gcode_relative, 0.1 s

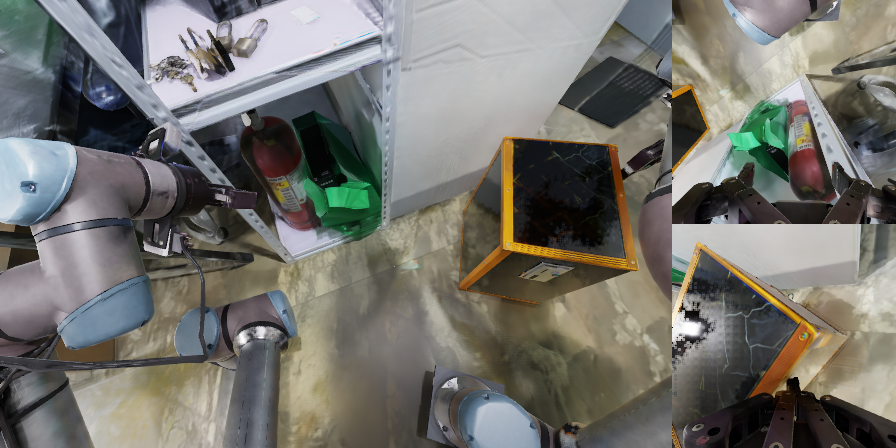R 586 -549 393, -28 39 -88, 55 -69 -47, 0. L 262 230 606, 49 -2 -87, 3 100 -1, 88. Camera 58 -90 1048, 37 23 -90, 26 -96 -14

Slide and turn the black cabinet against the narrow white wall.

T1 G91 G1 X3.1 Y4.9 Z-0.2 A-0.1 B-0.5 C0.2 S0.0
